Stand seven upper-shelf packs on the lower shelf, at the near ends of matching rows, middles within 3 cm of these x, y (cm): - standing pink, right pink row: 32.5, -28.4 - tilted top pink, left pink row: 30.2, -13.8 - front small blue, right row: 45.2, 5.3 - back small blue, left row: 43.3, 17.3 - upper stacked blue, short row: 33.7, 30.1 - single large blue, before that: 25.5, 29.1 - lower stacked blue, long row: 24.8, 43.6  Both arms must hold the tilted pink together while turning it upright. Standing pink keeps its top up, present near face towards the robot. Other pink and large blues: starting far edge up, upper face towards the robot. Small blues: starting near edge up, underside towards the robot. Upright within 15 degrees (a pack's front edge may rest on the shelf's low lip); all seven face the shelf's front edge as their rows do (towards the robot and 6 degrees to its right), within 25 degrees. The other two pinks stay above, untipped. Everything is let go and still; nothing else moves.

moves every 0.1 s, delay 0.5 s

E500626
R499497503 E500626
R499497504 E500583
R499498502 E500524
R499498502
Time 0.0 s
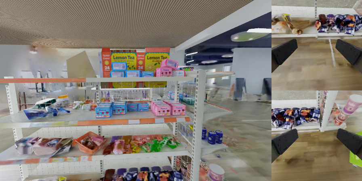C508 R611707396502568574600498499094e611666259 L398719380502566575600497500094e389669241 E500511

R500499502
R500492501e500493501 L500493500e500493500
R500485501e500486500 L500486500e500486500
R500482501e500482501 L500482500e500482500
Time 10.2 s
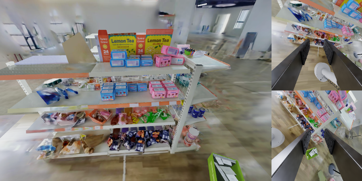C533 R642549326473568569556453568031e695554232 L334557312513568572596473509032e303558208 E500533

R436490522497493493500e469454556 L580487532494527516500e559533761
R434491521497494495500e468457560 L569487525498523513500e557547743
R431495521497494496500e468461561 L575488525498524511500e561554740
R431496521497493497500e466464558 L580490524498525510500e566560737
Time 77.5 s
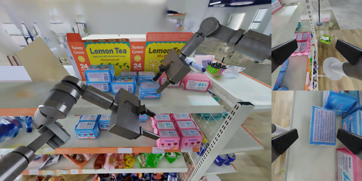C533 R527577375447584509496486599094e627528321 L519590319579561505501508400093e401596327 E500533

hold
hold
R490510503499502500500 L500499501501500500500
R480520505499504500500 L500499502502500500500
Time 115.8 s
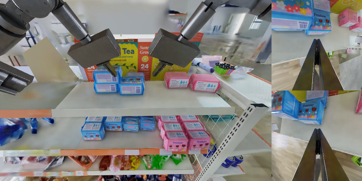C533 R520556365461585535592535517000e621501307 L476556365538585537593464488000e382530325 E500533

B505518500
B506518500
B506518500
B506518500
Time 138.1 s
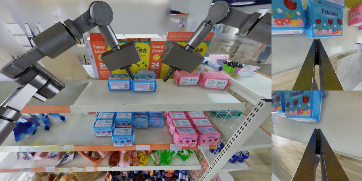C533 R537570377463590522593536511000e627515315 L496570384538590523593463492000e409536328 E500533

B517490500
B517490500
B517490500
B517491500
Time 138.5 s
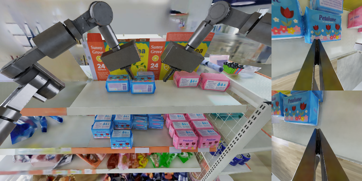C533 R537570377463590522593536511000e627515315 L496570384538590523593463492000e409536328 E500533

B517491500
B517491500
B513493500
B509495500
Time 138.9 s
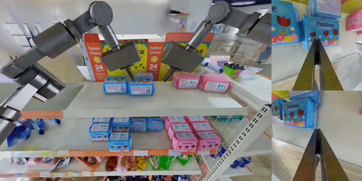C533 R537570377463590522593536511000e627515315 L496570384538590523593463492000e409536328 E500533

B505497500
hold
hold
hold
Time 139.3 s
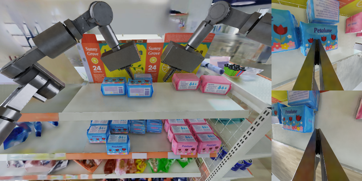C533 R537570377463590522593536511000e627515315 L496570384538590523593463492000e409536328 E500533

hold
R501500500500499500500 L500502500
R501501500 L501503500499499500500
R501501500 L500504501
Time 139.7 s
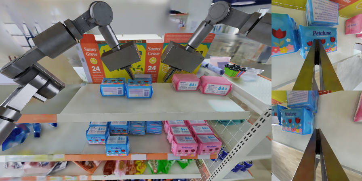C533 R537570377463590522593536511000e627515315 L496570384538590523593463492000e409536328 E500533

R501501500 L500504500
R502501500 L500503500
R502501500499499501500 L501503500
R501501501 L500504501
R501501501 L500504501
R501501500 L500504500
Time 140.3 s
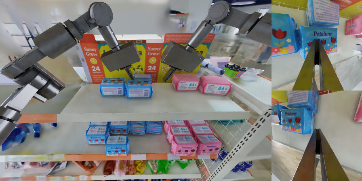C533 R537570377462590522593536512000e627515315 L495571385538590523593463493000e409536328 E500533

L500504500e495498500
L500504500e496497500
L500503500
L500503500
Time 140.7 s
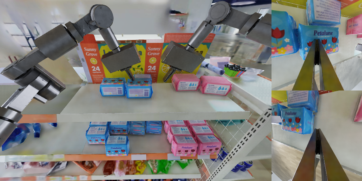C533 R537570377462590521592537512000e627516315 L496572385538590523593463493000e409537328 E500533

L500504500
R500501500 L500504500
L500504500
L500503500
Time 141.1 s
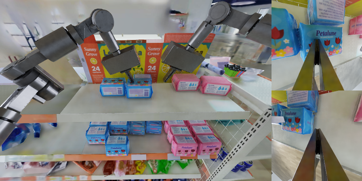C533 R537570377462590521592537512000e628516315 L495575385537590523593464493000e408537329 E500533

L500503500
L500504500
L500504500
L500500500
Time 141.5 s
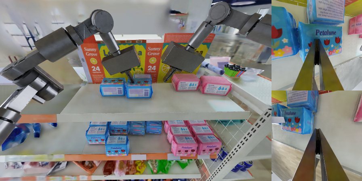C533 R537570377462590521592537512000e628516315 L496576385538590523593463493000e407538329 E500533

L500500500
hold
hold
hold
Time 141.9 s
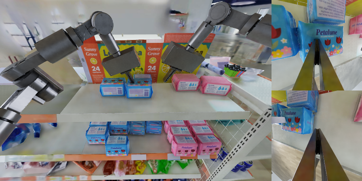C533 R537570377462590521592537512000e628516315 L496576385538590523593463493000e407539329 E500533

L506501497
L513501494
L517501493
L518500492
L518500491
L519500491
L502489494
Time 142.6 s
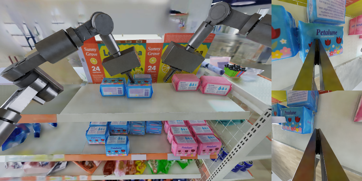C533 R537570377462590521592537512000e628516315 L497577385538590524593463494000e408539329 E500533

R499500500 L486477495
R496501500 L466481493e465487500
R494501500501501499500 L454489489e449495502
R497501500 L469495495
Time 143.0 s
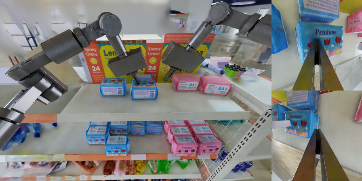C533 R537570377462590521592537512000e628516315 L504577381538590524593463493000e412537328 E500533

L491498500
hold
hold
R497515499 L499514500
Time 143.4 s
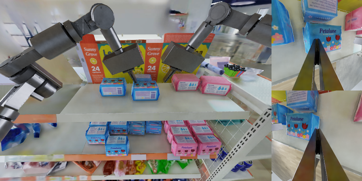C533 R537570377462590521592537512000e628516315 L496571377537590523593463493000e407534328 E500533

R495529498499501501500 L498528500501501499500
R497531502 L498531503
R499527507 L499527507
R496518506 L503518506
R493511503 L507511504
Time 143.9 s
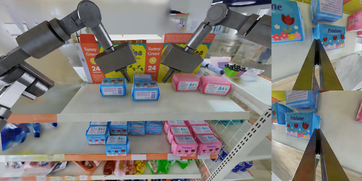C533 R536572377462590521593536512000e627517316 L491571377538590523593463493000e399535328 E500533

R491505501 L510504502
R488501500 L512501500
R488500500 L512500500
R488500500 L513500500
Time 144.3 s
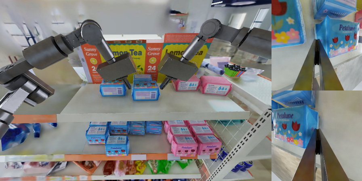C533 R534583378462590521592537510000e628521318 L491582378538589523592462492000e397542330 E500533

R492500500 L507500500
R496500499 L503499500
R498499499 L502499500
R498499499 L503499500
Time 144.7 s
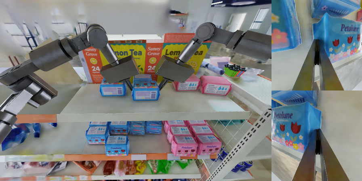C533 R531585379462590521593536510000e625522319 L494585379538589523592462493000e399543330 E500533

R498499499 L503499500
R498499499 L502499500
R498500499 L502499499
R498500499 L502499499
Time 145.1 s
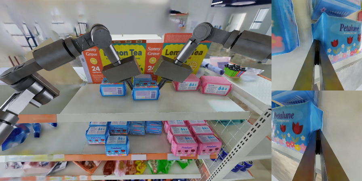C533 R530585380463590522593535510000e623522320 L495585380536590524593464493000e402543330 E500533

R498499499 L502499500
R498499499 L503499500
R498500499 L503499500
R498490495 L502489497
R498479492 L501479494
R499478484 L502476486
R499477477 L502476479499501499500
R499478468501500500500 L502478469
R498479461 L502479463
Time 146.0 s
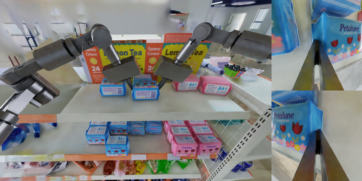C533 R530585379463591521593535509000e623521319 L495585380536590524593464493000e402542330 E500533

R498487476 L502487478
R499495494 L501495495
R498499499 L502498500
R498499499 L502499499
